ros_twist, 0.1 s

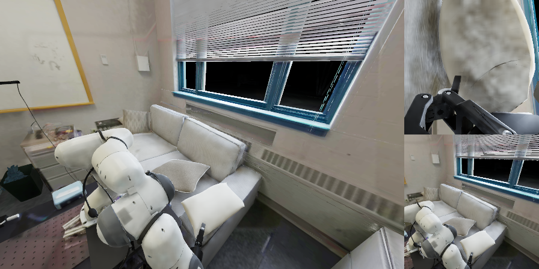R 305 -338 163, 87 50 -3, 9 -9 99, 87. Camera -26 -617 996, 65 62 -44, 71 -70 4

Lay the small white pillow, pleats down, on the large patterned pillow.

twist: {linear: {x: 0.008, y: 0.004, z: 0.001}, angular: {x: 0.00, y: 0.00, z: 0.00}}
gripper: {position: 0.047}
